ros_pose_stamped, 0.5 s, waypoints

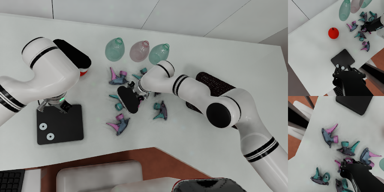R 388 -62 26, 9 -5 -99, 87 49 6, 31. L 311 231 177, 0 0 -100, -57 -82 0, 32. Camera 158 207 861, 24 -35 -91, -10 -94 34
right_pose: {position: {x: 0.3878, y: -0.0620, z: 0.0260}, orientation: {x: 0.506, y: 0.861, z: 0.001, w: 0.054}}
right_gripper: {position: 0.0311}
left_pose: {position: {x: 0.3114, y: 0.2309, z: 0.1766}, orientation: {x: 0.954, y: -0.301, z: 0.000, w: 0.001}}
left_gripper: {position: 0.0322}

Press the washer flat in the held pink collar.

right_pose: {position: {x: 0.3877, y: -0.0625, z: 0.0257}, orientation: {x: 0.506, y: 0.861, z: 0.001, w: 0.054}}
right_gripper: {position: 0.0461}
left_pose: {position: {x: 0.3114, y: 0.2307, z: 0.1766}, orientation: {x: 0.954, y: -0.301, z: 0.000, w: 0.002}}
